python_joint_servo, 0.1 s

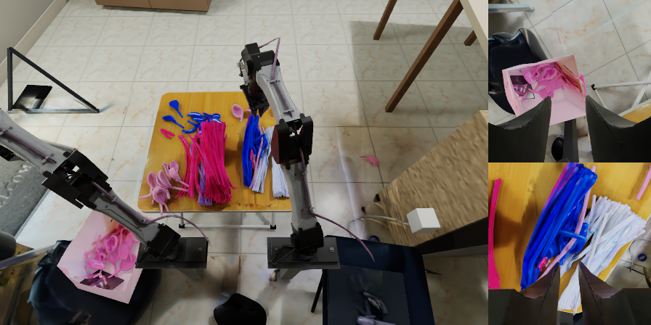R joints 18 136 142 -82 -1 -2, 450 -65 157, 24 9 -97, 34 -94 0, 18. L joints 61 121 143 -81 1 1, 220 609 273, 26 44 -86, 87 -50 0, 35. Camera -187 -39 914, 50 2 -87, 0 -100 -2
right.servo_j([0.315, 2.371, 2.485, -1.430, -0.011, -0.039])
right.gripper.move(0.018)
left.servo_j([1.071, 2.116, 2.487, -1.409, 0.011, 0.018])
left.gripper.move(0.035)

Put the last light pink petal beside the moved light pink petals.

right.servo_j([0.410, 2.290, 2.343, -1.387, -0.015, -0.046])
right.gripper.move(0.019)
left.gripper.move(0.036)
